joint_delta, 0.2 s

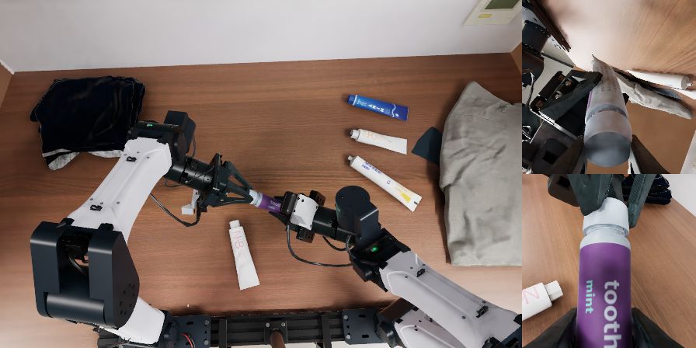R joints 28 71 21 24 -32 -28, 251 -12 139, 42 83 -38, 91 -36 21, 30. L joints -10 104 75 -71 60 -108, 272 54 174, -23 -84 -49, 91 0 -41, 28. Camera 72 27 796, 36 -1 -93, -4 -100 -1

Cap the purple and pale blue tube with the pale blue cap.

R502502504496489501481 L499509502492509594489
